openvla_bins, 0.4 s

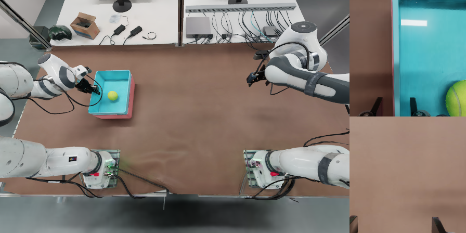R 472 -178 774, 14 33 93, 99 -5 -13, 84. L -549 -161 954, 13 28 95, 99 -5 -12, 32. Camera 939, -2 -33 -94

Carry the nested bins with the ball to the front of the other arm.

128 128 128 128 128 128 254 123 115 91 128 127 129 221
